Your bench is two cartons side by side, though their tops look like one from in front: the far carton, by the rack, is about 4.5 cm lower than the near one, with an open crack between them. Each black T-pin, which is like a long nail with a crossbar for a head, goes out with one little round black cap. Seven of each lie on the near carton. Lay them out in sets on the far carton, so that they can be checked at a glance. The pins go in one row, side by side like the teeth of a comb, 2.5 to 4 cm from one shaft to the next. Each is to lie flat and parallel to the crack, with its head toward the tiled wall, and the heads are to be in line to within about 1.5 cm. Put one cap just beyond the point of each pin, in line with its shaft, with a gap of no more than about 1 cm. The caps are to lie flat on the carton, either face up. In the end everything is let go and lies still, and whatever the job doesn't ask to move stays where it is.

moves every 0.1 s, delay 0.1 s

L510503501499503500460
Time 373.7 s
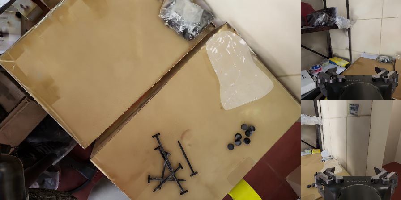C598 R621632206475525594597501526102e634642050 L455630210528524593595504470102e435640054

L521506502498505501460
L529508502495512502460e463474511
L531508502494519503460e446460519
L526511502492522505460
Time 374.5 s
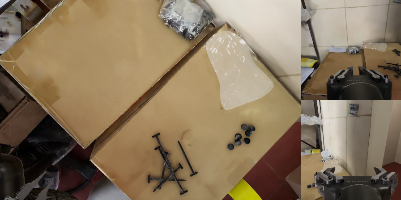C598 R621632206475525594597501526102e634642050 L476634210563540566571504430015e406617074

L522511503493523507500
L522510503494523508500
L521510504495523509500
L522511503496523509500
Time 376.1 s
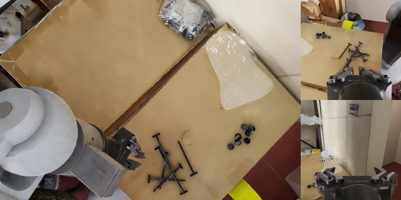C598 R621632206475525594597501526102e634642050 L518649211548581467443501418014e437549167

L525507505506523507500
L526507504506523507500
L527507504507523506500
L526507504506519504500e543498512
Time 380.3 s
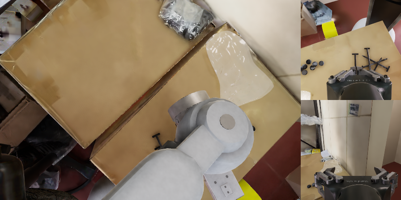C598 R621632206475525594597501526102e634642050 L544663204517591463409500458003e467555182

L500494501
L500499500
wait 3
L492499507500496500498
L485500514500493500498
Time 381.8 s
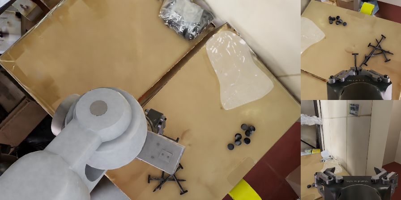C598 R621632206475525594597501526102e634642050 L526661223539591485465500406003e443553173

L475503522500468500498
L474504522500468499498
L474508521500467499498
L476510520500467499498
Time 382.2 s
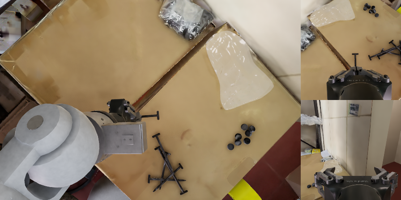C598 R621632206475525594597501526102e634642050 L516662233542590506513500401003e431555167

L480517517500468500498e489503492
L481522516500468500498e495502497
L483527511500473501498
L487531506499477500498
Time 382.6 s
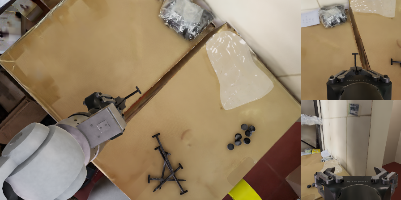C598 R621632206475525594597501526102e634642050 L507668242536590526557500418003e426558164

L494531502499487500498e508504508
L498527501500496500498e514496511
L497519502
L495514502
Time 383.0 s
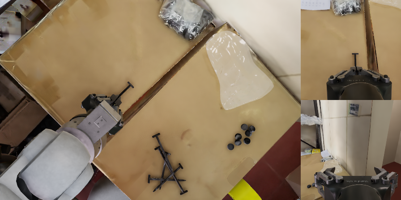C598 R621632206475525594597501526102e634642050 L505679243532590530570499428003e428560166

L498510501e511493506
L499508501e514488507
L499503501
L498502501
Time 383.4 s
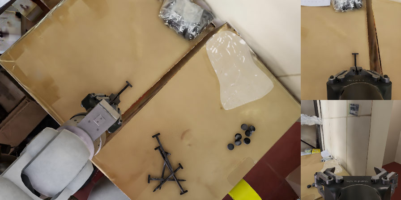C598 R621632206475525594597501526102e634642050 L505683243532590530570499429003e431558168

L498501501
L498501500
L498502500
L498502500
L498501500
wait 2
L499501500500500501514
L499501500500500501511
L500500500500500500508
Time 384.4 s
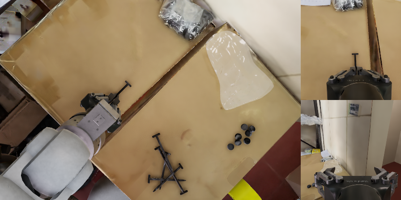C598 R621632206475525594597501526102e634642050 L504683243531590531570500429008e432558168

L502500499
L502500499
L502500499
L502500499
L502489499499502500500
L502477499499503500500
L502469501499514503500
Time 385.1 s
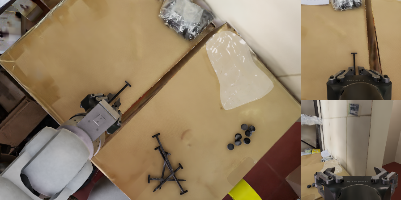C598 R621632206475525594597501526102e634642050 L505681242532590529569499427012e433556168

L503471499497525505500e529466504
L502474501497530508500e541465510
L500474503499531510500
L505477498499532509500
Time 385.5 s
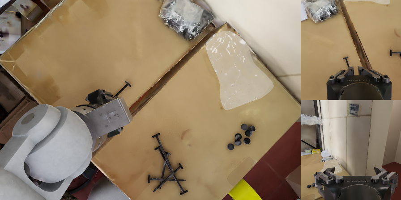C598 R621632206475525594597501526102e634642050 L507671239532594511537499407012e443546170

L508479495499532509500
L511483493501532510500
L513486492502533509500
L515490488503533509500
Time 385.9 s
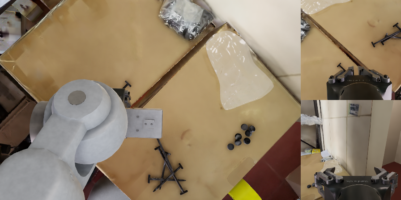C598 R621632206475525594597501526102e634642050 L511665234521598497490499401012e457539173

L514492488504533509500
L516494484504533508500e515494500
L517497484505533508500e508497500
L520499482506533506500
